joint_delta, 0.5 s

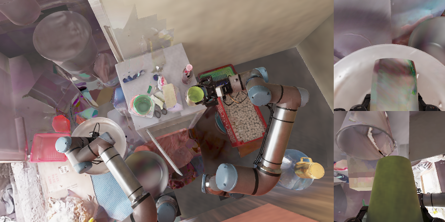R joints 63 -82 53 -26 -30 -126, 532 -88 799, 14 90 -41, -98 17 4, 76. L joints 111 -76 82 -89 -108 -61, 509 472 472, 1 -32 -95, -99 11 -5, 64. Camera 266 142 1705, 25 -9 -96, -31 -95 0

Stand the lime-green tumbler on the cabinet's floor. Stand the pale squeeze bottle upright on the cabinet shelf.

R499456559530504469460 L483469504546498558460
